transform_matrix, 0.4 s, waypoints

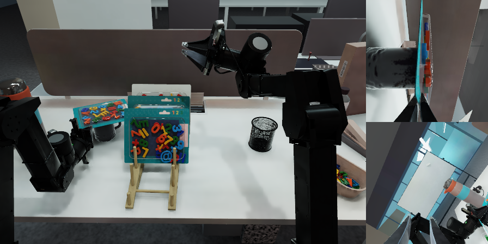R 468 -62 374, 12 97 22, 50 13 -86, 21. L 483 261 98, 100 -9 -1, 1 -1 100, 2. Camera -212 -47 581, 84 -1 -55, -1 -100 0
right matrix: 0.858 0.500 0.118 0.468 -0.210 0.130 0.969 -0.062 0.469 -0.856 0.217 0.374; gripper: 0.021
left matrix: 0.093 0.006 0.996 0.483 0.996 -0.007 -0.093 0.261 0.006 1.000 -0.007 0.098; gripper: 0.002

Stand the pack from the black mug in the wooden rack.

right matrix: 0.858 0.500 0.118 0.468 -0.210 0.130 0.969 -0.062 0.469 -0.856 0.216 0.374; gripper: 0.022
left matrix: -0.039 -0.018 0.999 0.496 0.999 -0.025 0.038 0.273 0.024 1.000 0.019 0.154; gripper: 0.000
